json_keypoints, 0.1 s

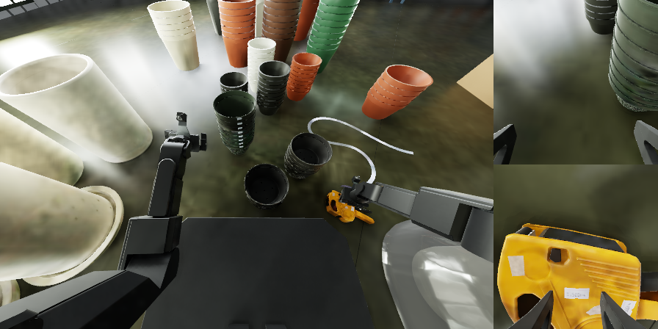R 415 -473 53, 0 0 -100, -35 -94 0, 41. L 612 263 330, 85 7 -52, 0 -99 -14, 99. Base. Camera 218 24 768, 50 1 -86, 1 -100 -1
{"right": {"points": [414.8, -472.4, 172.5, 425.9, -444.6, 52.4, 404.6, -501.3, 52.6]}, "left": {"points": [509.9, 254.7, 391.9, 612.1, 204.1, 321.5, 612.3, 322.3, 338.0]}, "base": [0.0, 0.0, 0.000]}

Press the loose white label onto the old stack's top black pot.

{"right": {"points": [415.4, -471.5, 169.8, 426.9, -442.9, 49.7, 405.0, -501.0, 49.8]}, "left": {"points": [509.9, 254.6, 391.9, 611.9, 204.0, 321.2, 612.2, 322.1, 337.7]}}
